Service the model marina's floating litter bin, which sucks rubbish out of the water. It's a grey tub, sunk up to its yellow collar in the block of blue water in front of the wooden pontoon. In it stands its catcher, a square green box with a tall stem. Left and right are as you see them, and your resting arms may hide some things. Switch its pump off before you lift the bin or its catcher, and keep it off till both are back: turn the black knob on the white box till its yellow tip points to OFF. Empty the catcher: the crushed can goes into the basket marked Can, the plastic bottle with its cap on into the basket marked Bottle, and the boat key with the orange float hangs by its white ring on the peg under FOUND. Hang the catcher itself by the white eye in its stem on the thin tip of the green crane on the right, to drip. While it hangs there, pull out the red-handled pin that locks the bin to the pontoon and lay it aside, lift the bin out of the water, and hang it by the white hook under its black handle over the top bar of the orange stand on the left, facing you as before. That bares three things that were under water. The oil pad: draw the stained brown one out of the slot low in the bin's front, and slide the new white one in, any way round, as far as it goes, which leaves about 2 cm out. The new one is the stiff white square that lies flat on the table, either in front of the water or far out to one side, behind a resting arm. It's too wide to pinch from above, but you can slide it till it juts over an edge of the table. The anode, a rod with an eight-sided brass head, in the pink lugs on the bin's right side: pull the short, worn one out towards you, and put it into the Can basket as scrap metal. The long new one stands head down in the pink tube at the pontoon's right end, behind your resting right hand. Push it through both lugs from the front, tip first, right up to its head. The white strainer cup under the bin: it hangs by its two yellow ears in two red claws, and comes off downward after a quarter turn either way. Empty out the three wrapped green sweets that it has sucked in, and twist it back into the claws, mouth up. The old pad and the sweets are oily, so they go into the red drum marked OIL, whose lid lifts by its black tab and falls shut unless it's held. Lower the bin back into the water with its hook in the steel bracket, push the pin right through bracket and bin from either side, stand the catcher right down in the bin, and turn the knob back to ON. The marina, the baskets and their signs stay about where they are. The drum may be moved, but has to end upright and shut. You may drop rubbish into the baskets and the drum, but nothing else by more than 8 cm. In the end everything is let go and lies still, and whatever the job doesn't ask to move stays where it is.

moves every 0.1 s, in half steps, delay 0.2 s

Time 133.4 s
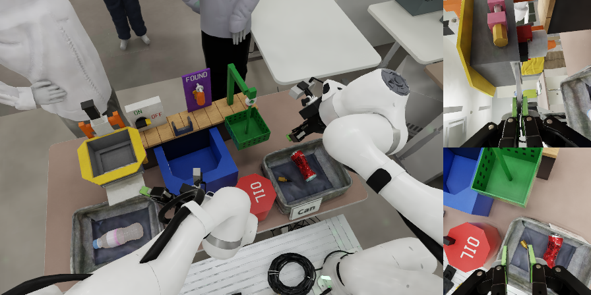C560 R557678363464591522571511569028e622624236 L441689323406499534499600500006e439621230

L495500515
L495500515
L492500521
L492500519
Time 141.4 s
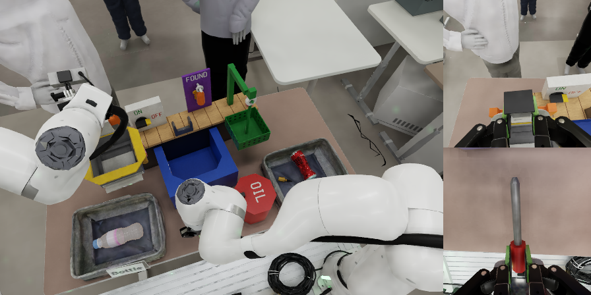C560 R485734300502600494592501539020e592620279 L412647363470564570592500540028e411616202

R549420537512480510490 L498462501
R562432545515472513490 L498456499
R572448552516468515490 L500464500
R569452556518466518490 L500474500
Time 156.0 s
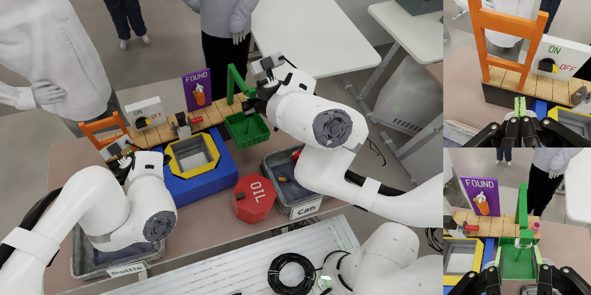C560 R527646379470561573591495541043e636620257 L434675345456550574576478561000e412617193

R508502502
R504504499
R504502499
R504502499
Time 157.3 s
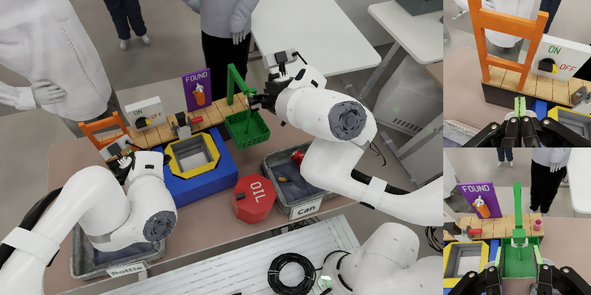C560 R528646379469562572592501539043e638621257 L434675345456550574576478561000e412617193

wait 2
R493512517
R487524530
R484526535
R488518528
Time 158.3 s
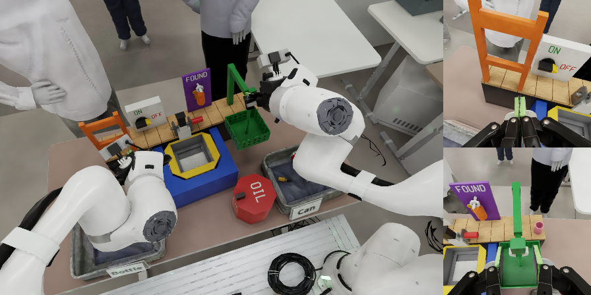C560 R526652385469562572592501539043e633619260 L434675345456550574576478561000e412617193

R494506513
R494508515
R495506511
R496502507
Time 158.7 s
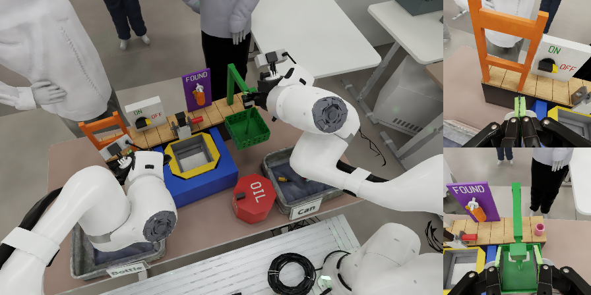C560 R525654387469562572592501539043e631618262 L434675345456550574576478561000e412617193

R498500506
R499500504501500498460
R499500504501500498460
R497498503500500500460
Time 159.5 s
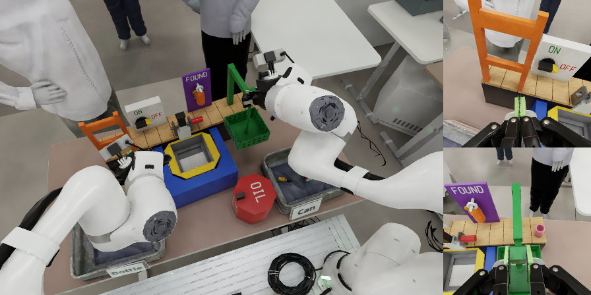C560 R524654388469562572592500539023e631618261 L434675345456550574576478561000e412617193

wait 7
R501500496
R502498492
R509496476502500501490
R518496461
R526500447
R528502448
R521498463
R516498475
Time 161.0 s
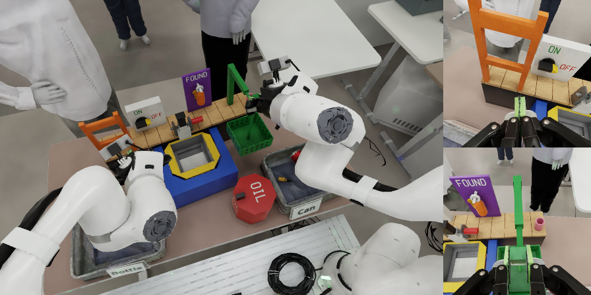C560 R527654380469562572592501540023e635620258 L434675345456550574576478561000e412617193

R482498482
R454496480
R422492475
R408492473
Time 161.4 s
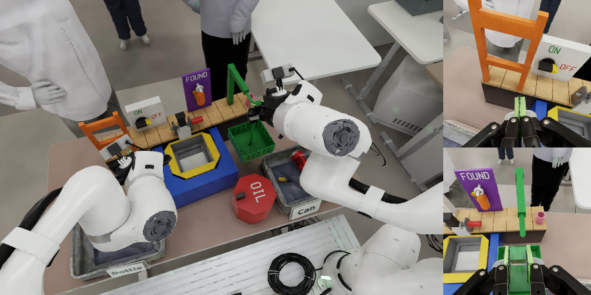C560 R524654373468562572592501540023e635620255 L434675345456550574576478561000e412617193

R401492475
R401494481
R403496497
R399500502
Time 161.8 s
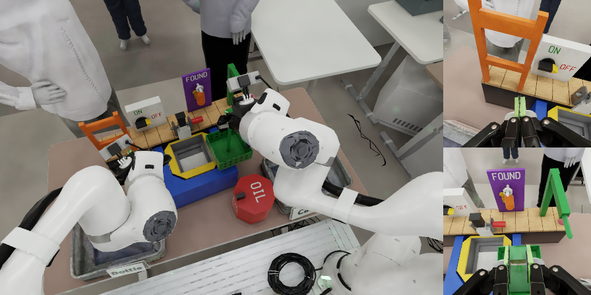C560 R505654368468562572592501540023e625618259 L434675345456550574576478561000e412617193

R399502510
R399502512
R426500512
R452498509
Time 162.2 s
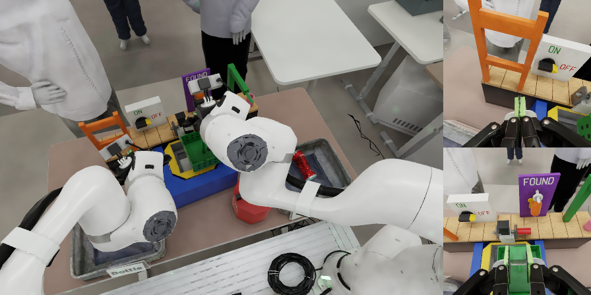C560 R480655368468562572592501540023e609617269 L434675345456550574576478561000e412617193

R488494507
R499494502
R506496502
R506496502
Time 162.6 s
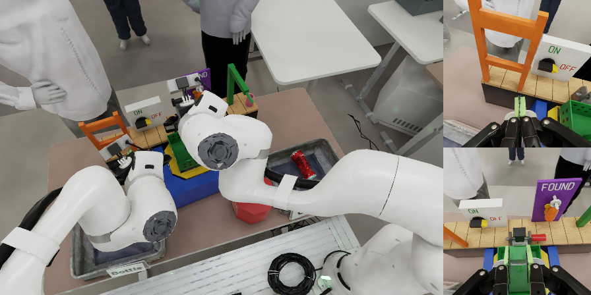C560 R473655369469562572592501540023e602617275 L434675345456550574576478561000e412617193

R506496502
R506496502
R504498501
hold
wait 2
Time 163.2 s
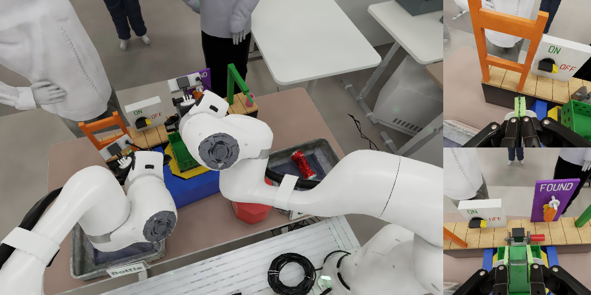C560 R474655369469562572592500539023e603617274 L434675345456550574576478561000e412617193

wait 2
R499518502
R499538504
R497556503
R495550503
R498540499
R498520499
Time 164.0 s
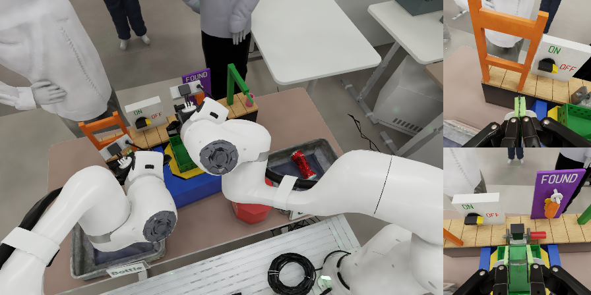C560 R474665369469562572592500539023e602617275 L434675345456550574576478561000e412617193

R499518502
R498520501
R498524501
R498518501
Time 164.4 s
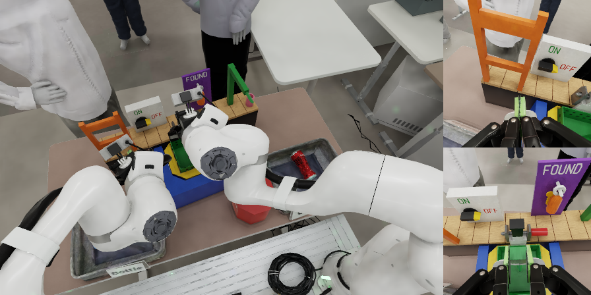C560 R474668369469562572592500539023e601618276 L434675345456550574576478561000e412617193

R498514499
R498514499
R498516501
R498514501
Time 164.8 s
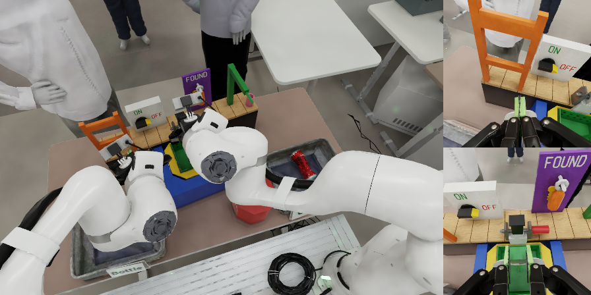C560 R474672369469562572592500539023e601618276 L434675345456550574576478561000e412617193

R498508501
hold
hold
hold
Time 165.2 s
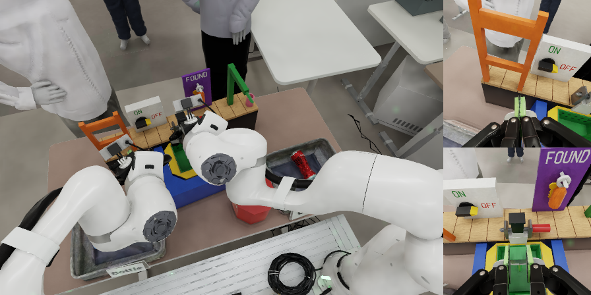C560 R474674369469562572592500539023e600618277 L434675345456550574576478561000e412617193

R500502500500500500519
R500502500500500500519
R500502500500500500519
R500502500500500500511
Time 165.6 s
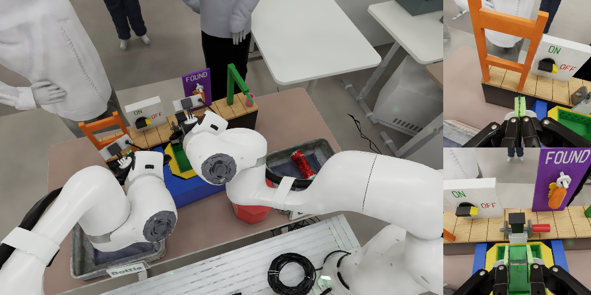C560 R474674369469562572592500539031e601618277 L434675345456550574576478561000e412617193

R506490485
R513478470
R534462456
R551458453499498498500
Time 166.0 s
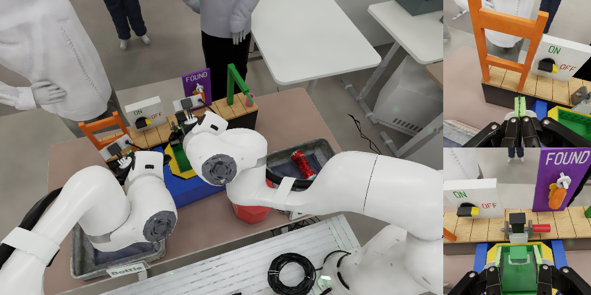C560 R474671367468561573592500540042e603617274 L434675345456550574576478561000e412617193

R581464472495492496500 L506514521502498499500
R601472490491490495500 L514528544504498499500
R608474501490488497500 L526548574507498498500
R602476493492486498500 L530552588509496497500
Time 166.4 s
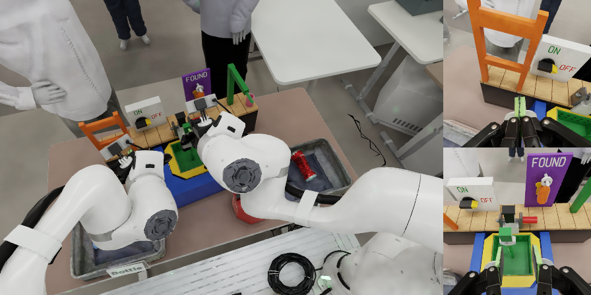C560 R490663362467563570590499543042e616617264 L435678349455550574576477561000e415617199

R601476490492486498500 L529550592509496498500
R604476493492486498500 L530550590509496498500
R602474493491486495500 L520536566507498498500
R602476493491488495500 L512522543
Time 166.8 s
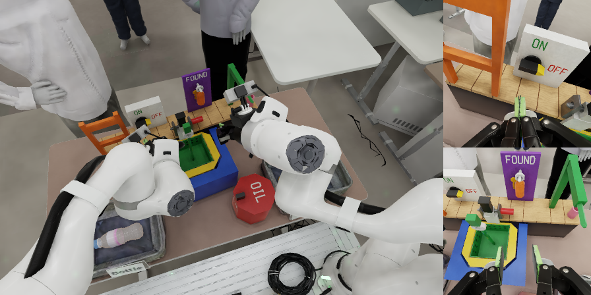C560 R509657361463566565587499550042e632619256 L440689365454547575573472562000e421616216

R574482495492490498500 L504502516
R548490493494492498500 L503498505
R514502496
R503502497
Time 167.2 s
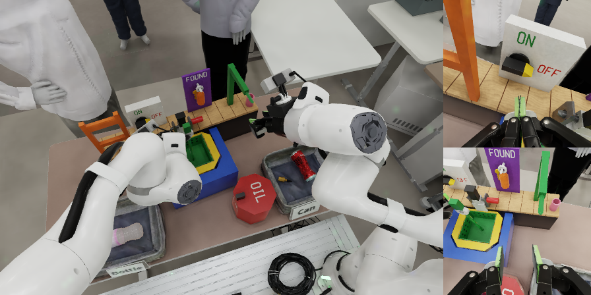C560 R528652361460570559582500557042e647625252 L443693373454546576573470562000e425617226

R497504497
R499504498
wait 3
L488514519502500499500
L476530539
L468538553
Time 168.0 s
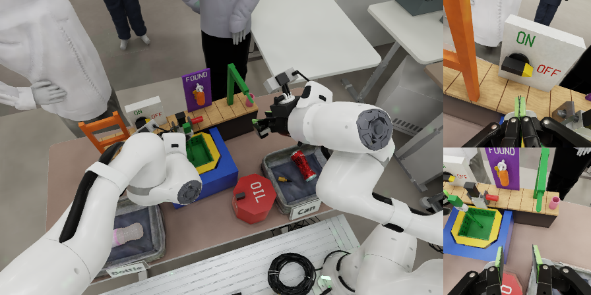C560 R529652361460571558582500557042e649626252 L442694373454545577573470561000e425618228

L472530552
L482504539
L488492528
L499482516
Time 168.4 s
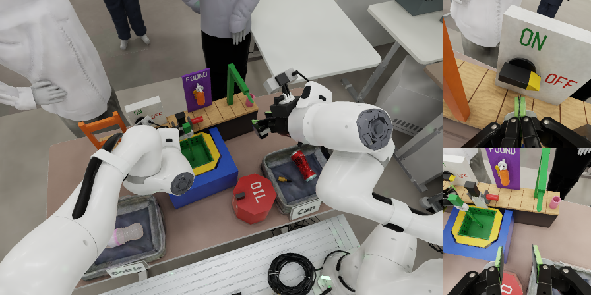C560 R529652360459571558582500557042e649626252 L437700383454545577573469561000e426620235

L508480509
L513480504
L513476506
L506474502
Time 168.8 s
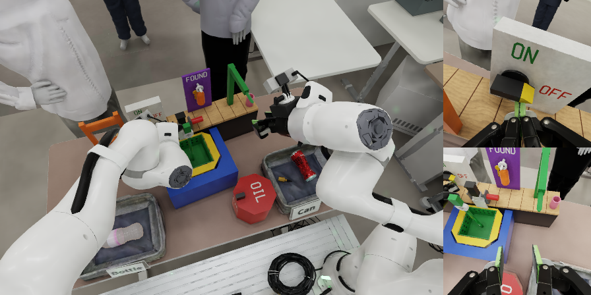C560 R529652360459571558582500557042e649626252 L437697386455545577573469561000e426621237

L500472500
L491474495
L485476494
L487488494
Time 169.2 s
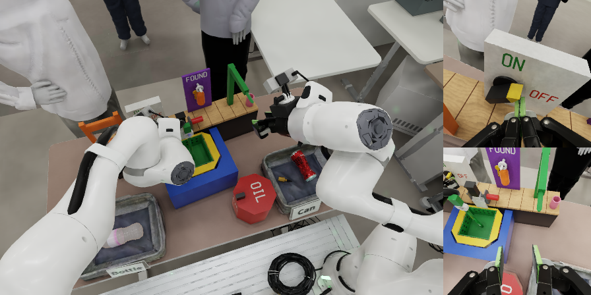C560 R529652360459571558582500557042e649626252 L438692386455545577573469561000e426620236

L493496496
L497500497
hold
hold
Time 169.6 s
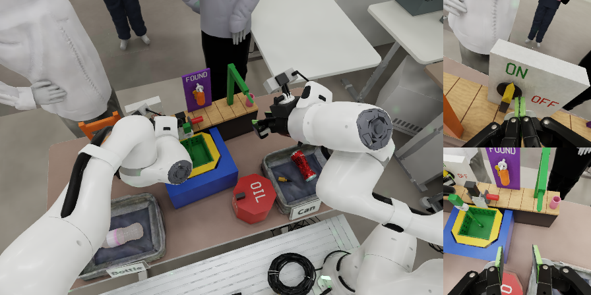C560 R529652360459571558582500557042e649626252 L437691386455545577573469561000e426620235

hold
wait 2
L505494491
L513490483
L517470451500498500514
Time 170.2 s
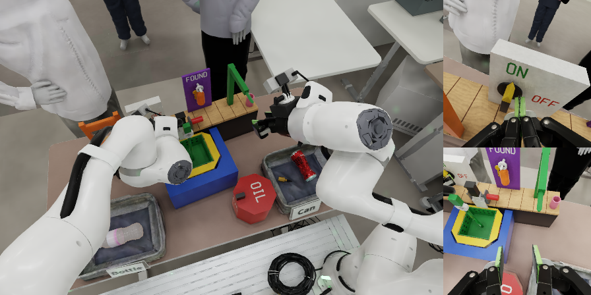C560 R529652360459571558582500557042e649626252 L437690385455545577573469561000e425619232

L518456424500500500510
L514442402500500500519
L508444400500500500510
L510446403498500501521
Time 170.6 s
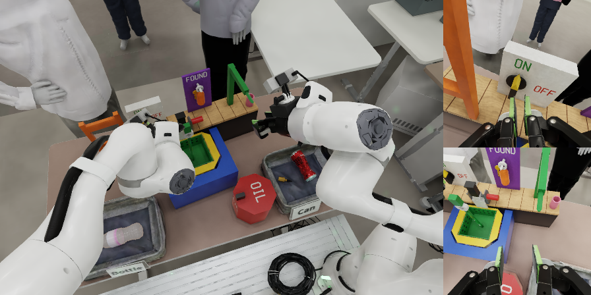C560 R529652360459571558582500557042e649626252 L439681371454545577572469562014e423617220

L512446403498500499513
L509458428500500500516
L506474452500500500506
L506494485500500500505
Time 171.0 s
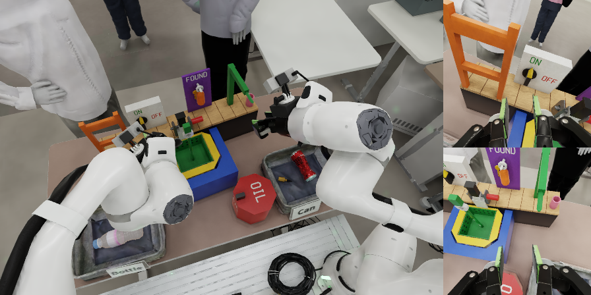C560 R529652360459571558582500557042e649626252 L440670352454545576572469562036e417616202

L507496498
L506498502
L506498502
L506498502
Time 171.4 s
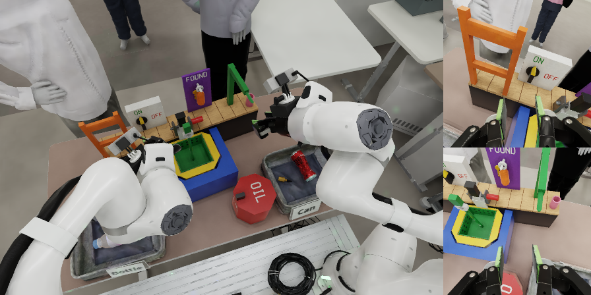C560 R529652360459571558582500557042e649626252 L441669350454546576572469562040e416616197

L505498504
L505498504
L503498503
L503498503
L503498503
L503498503
L503498503
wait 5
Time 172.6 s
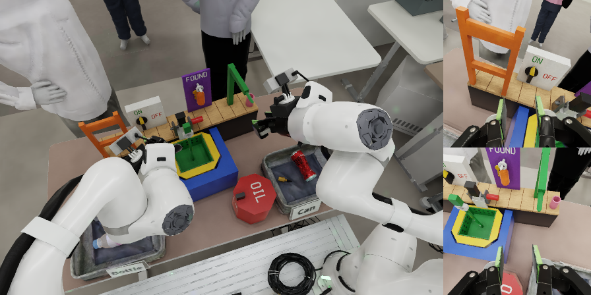C560 R529652360459571558582500557042e649626252 L441669350454545576572469562040e416616198

hold
hold
hold
hold
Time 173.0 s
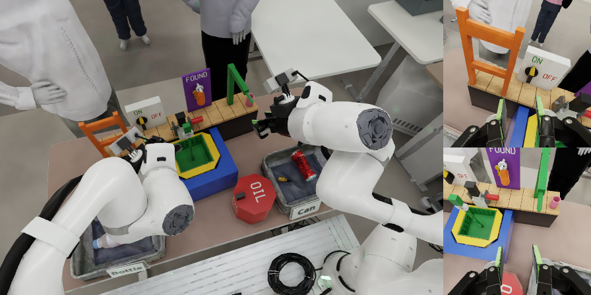C560 R529652360459571558582500557042e649626252 L441669350454545576572469562040e416616198

hold
hold
hold
hold
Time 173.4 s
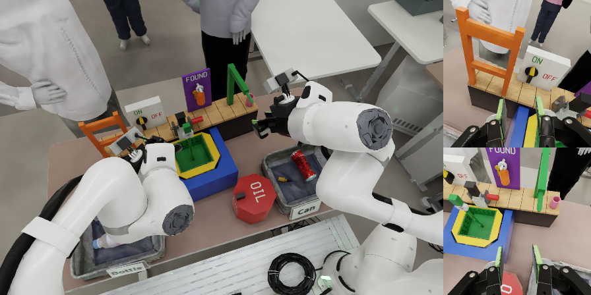C560 R529652360459571558582500557042e649626252 L441669350454545576572469562040e416616198

hold
hold
hold
hold
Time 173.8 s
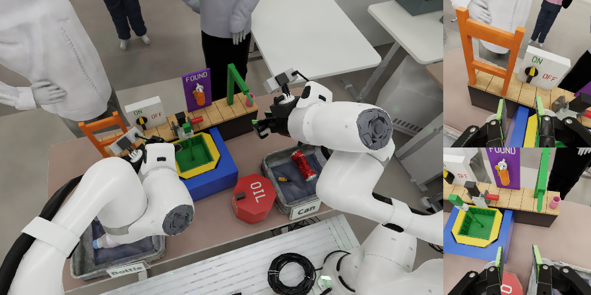C560 R529652360459571558582500557042e649626252 L441669350454545576572469562040e416616198

done
